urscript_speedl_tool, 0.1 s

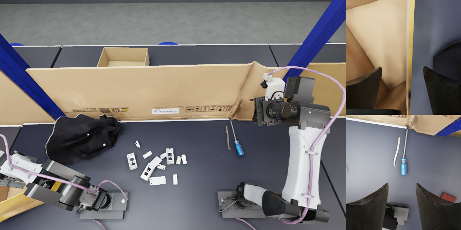R 334 596 360, -8 78 62, 99 -3 16, 46. L -626 784 189, -57 82 3, 8 2 100, 70. Camera 922, 0 85 53, 100 0 0

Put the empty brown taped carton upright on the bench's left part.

speedl(in_tool([0.000, 0.000, 0.000, 0.00, 0.00, 0.00]), a=5) # right
rq_move(116) # right
speedl(in_tool([0.080, -0.001, -0.117, 0.00, 0.00, 0.00]), a=5) # left
rq_move(50) # left
